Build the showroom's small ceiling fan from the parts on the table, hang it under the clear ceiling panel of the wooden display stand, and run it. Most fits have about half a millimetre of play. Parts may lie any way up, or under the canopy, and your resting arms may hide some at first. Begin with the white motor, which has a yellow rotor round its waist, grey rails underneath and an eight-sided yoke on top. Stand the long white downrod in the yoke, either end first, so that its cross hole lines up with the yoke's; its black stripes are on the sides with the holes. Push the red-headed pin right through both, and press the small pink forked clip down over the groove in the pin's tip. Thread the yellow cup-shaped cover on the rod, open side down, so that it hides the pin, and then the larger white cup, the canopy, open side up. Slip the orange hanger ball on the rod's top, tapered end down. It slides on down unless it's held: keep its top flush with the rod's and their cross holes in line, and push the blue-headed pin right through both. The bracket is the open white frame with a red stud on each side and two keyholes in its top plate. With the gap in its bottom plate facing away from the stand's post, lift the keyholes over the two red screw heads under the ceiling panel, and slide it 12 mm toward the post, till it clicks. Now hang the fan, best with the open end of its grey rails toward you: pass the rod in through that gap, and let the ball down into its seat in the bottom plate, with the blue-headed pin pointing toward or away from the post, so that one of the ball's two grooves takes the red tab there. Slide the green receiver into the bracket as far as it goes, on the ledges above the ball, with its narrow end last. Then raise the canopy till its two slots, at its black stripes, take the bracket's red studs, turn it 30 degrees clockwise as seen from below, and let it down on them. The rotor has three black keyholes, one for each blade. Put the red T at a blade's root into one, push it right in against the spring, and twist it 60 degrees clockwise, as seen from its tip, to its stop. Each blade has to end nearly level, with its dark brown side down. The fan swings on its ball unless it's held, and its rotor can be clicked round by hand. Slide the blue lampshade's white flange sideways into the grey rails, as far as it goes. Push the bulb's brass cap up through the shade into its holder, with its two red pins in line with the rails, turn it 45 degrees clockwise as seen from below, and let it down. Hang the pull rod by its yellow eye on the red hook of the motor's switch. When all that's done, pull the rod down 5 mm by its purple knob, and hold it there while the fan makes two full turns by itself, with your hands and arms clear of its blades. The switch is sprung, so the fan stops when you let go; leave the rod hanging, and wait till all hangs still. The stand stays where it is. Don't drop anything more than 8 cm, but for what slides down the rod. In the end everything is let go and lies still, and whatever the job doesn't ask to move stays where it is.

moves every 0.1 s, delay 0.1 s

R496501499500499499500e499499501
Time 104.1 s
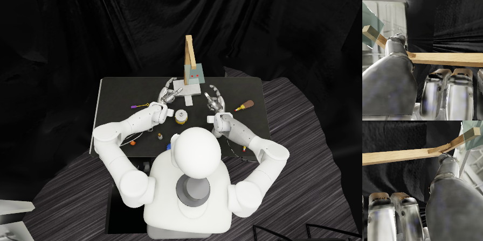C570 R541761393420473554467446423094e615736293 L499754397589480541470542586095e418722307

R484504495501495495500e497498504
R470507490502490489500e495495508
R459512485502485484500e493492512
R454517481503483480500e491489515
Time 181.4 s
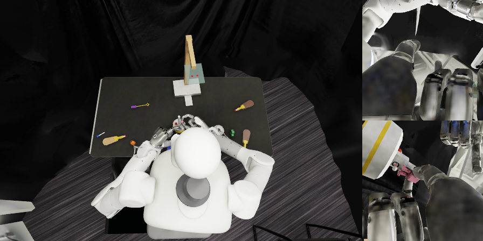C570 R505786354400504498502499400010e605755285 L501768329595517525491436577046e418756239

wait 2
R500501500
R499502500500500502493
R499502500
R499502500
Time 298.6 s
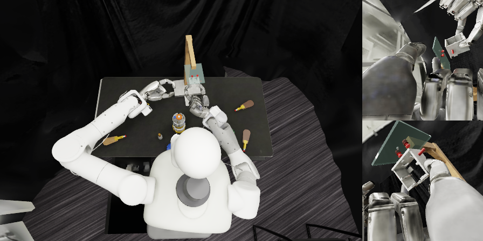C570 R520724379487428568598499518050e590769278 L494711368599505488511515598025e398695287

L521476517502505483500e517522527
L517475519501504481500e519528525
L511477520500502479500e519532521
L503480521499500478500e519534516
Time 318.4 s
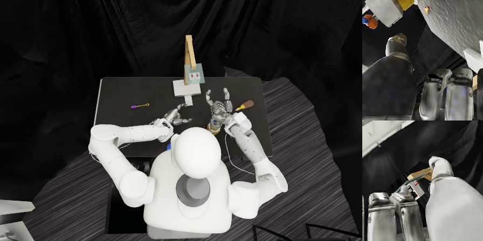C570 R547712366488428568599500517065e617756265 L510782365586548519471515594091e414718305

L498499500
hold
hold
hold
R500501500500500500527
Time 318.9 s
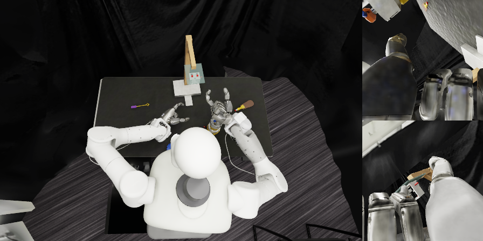C570 R547712366488428568599500517065e617756265 L508782365586547520470516594091e412718303

R500501500500500500527
R500501500500500500512
hold
hold
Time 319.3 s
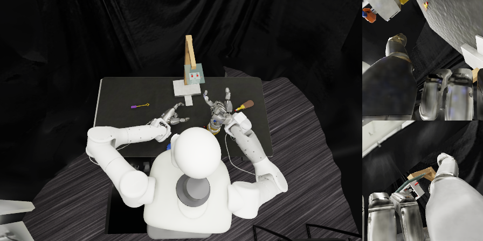C570 R547712366488428568599500517091e617756265 L508782365586547520470516594091e412718303

hold
R500506498500501500500e501500497
R501522495499504500500e501502488
R502541489497508500500e502504478
R503554480495511500500e503504470
R503559471494511501500e503502465
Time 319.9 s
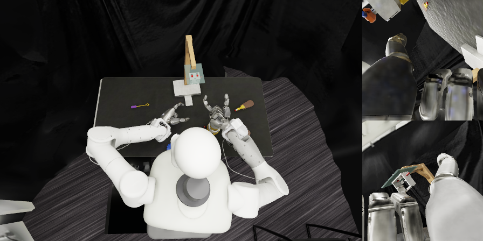C570 R548725363494430571600500508091e618757258 L508782365586547520470516594091e412718303

R503558464494511502500e503500465
R504551459495511502500e503497467
R504541460496509501500e503495471
R503529467497507501500e503494478
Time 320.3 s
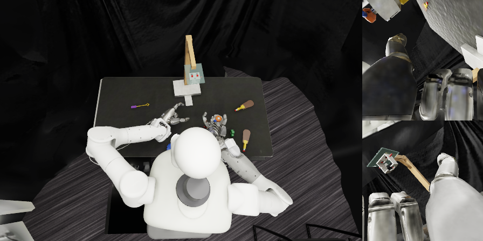C570 R550748347508435576600502491091e620757244 L508782365586547520470516594091e412718303

R502516479498504501500e502496487
R501506492e501498495
hold
hold
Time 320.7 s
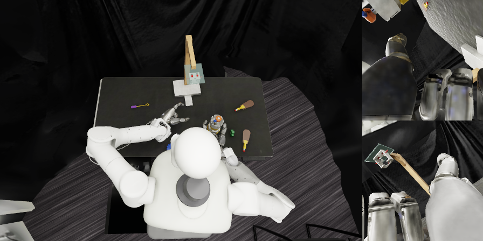C570 R550754339513437577599503486091e620756239 L508782365586547520470516594091e412718303

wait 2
R503512504496505502500e494506499
R507540509487514507500e481519498
R506559508481519510500e472526497
R501547503485515507500e476520498
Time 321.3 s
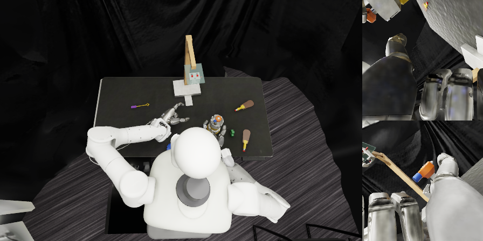C570 R552766342527449582596506472091e616760238 L508782365586547520470516594091e412718303

R499519500494506503500e489509500
R500503500
hold
hold
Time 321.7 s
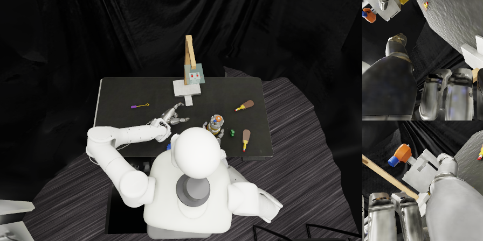C570 R552774342537459583592507462091e611765239 L508782365586547520470516594091e412718303

hold
R500502502499502501500e499502505
R502509508497507503500e497505517
R505518514495512505500e495507531
R507522516493515505500e494505539
R507522514492515504500e495502541
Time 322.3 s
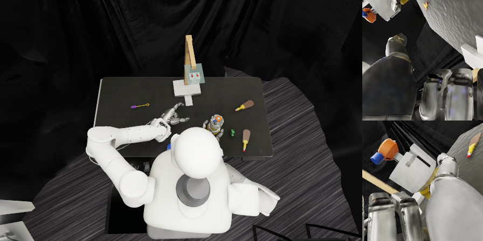C570 R554780346550466579586509449091e609766247 L508782365586547520470516594091e412718303

R507519511494513503500e496499536
R505511507496508501500e497499523
R501503503e499499508
hold
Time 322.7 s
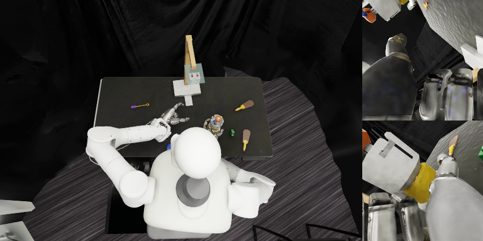C570 R556787351563474573577507436091e607766259 L508782365586547520470516594091e412718303

hold
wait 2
R500506500
R500512500
R499513500501499500500e490509486
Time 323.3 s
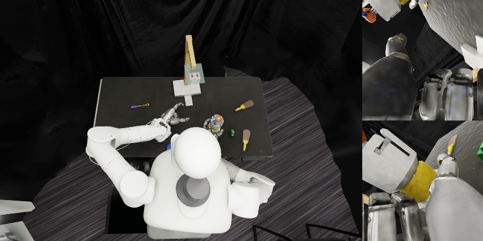C570 R556789351563474573576506436091e606767259 L508782365586547520470516594091e412718303

R499509500e490509483
R499510499
R499510500
R499507500
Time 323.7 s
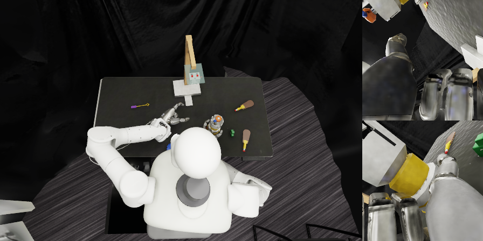C570 R556793351563474573577507436091e603770255 L508782365586547520470516594091e412718303

R500503500e491506486
R500503500e490507483
R498504499499499501488
R499502500500499500488
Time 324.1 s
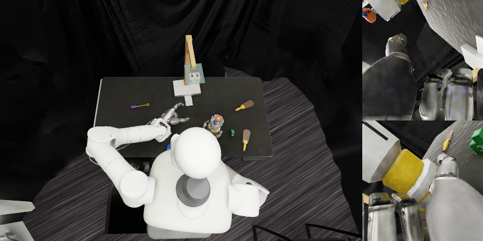C570 R556795351563474573577507436089e600772251 L508782365586547520470516594091e412718303

R500501500500500500460
R500500500500500500460e496502495
R499500500500500500460e496502495
R499500500500500500460
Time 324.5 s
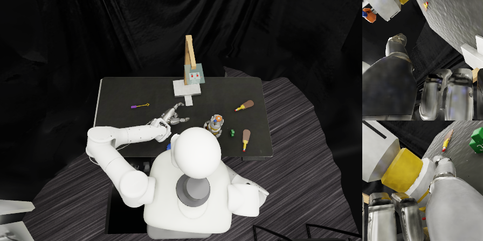C570 R556796351563474573577507436079e599772250 L508782365586547520470516594091e412718303

R500500500500500500460
R500494500
R500488500
R500485500
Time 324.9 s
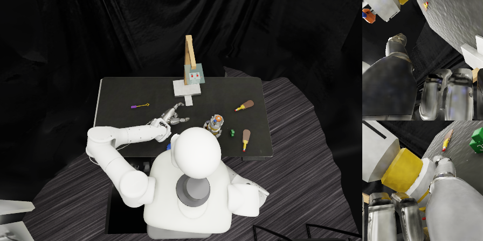C570 R556794351563475573577506436079e600772250 L508782365586547520470516594091e412718303

R500486500e499501491
R500486500e497502490
R500487500
R500492501
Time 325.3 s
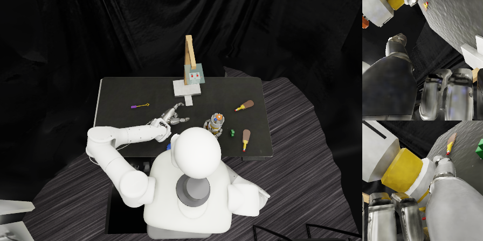C570 R556788351563475574577506436079e600772248 L508782365586547520470516594091e412718303

R500498500
hold
hold
hold
hold
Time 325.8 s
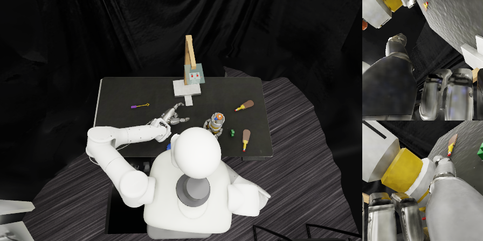C570 R556787351563475573577506436079e601772248 L508782365586547520470516594091e412718303

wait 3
Le500499500
L498500499501501501500e499496501
L495499498501503502500e498491501
L493498497501504503500e497486502
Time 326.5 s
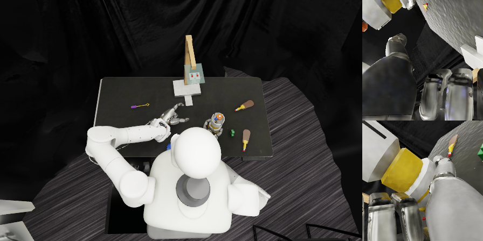C570 R556787351563474573577506436079e601772247 L507782365586548519471515595091e412717303

L490497496502505504500e497482502
L486496496502505504500e496478501
L482496497501505505500e496476500
L478496497501505506500e495473499
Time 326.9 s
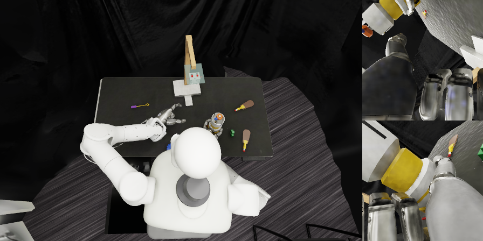C570 R556787351563474573577506436079e601772247 L502781362584553513478512597091e410709304

L474494497502504505500e494472496
L471492497501503505500e493471494
L467491497500502505500e493470491
L465489496501501504500e492471488
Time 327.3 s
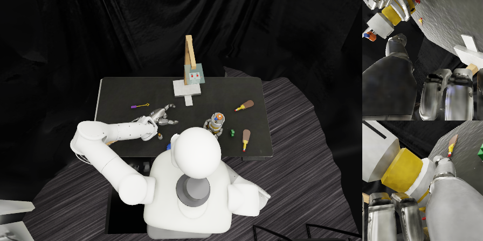C570 R556787351563474573577506436079e601772247 L490779360580560508483509598091e408696301

L464488496500500503500e492472485
L464486496499499502500e492474483
L465485494500497500500e491476481
L467484493500496498500e491480480
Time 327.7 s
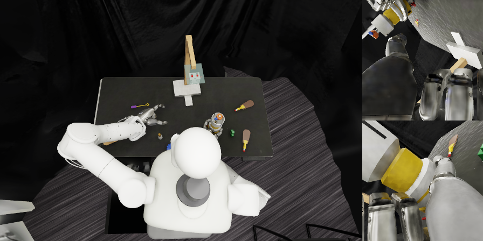C570 R556787351563474573577506436079e601772247 L474774357577563508482510598091e404684295

L470484492499497497500e491482478
L473484492499496497500e492485478
L477484492500495496500e492488478
L481485491500496494500e492491479
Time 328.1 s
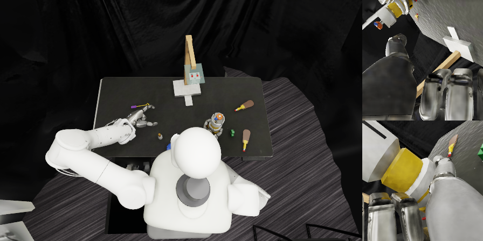C570 R556787351563474573577506436079e601772247 L461768352579560512476512596091e401677285

L484487491500496493500e493494481
L487488492500496494500e494495483
L490489492500497494500e495497484
L493491493500497494500e496498487
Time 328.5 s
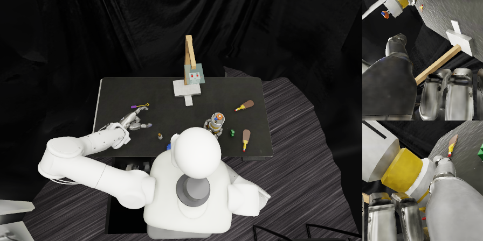C570 R556787351563474573577506436079e601772247 L455762348584552517472514595091e398675277

L495493495500498496500e497499490
L497494497500499497500e497500492
L498496498e499500496
Le500500499
